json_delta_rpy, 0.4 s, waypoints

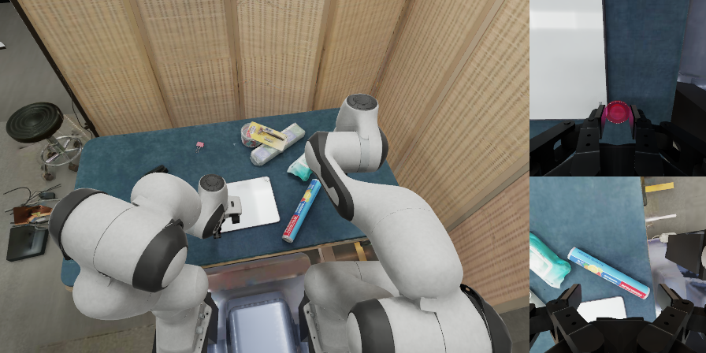R 337 -252 327, 3 -3 -100, -100 0 -3, 85. L 268 151 78, -1 9 -100, -99 -16 -1, 27. Camera -193 -12 1140, 55 -2 -84, -2 -100 1

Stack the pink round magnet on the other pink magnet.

{"left": {"position": {"x": 30.1, "y": 86.7, "z": -4.1}, "rotation": {"roll": -0.2, "pitch": 0.6, "yaw": -0.1}, "grip": 0.00}}
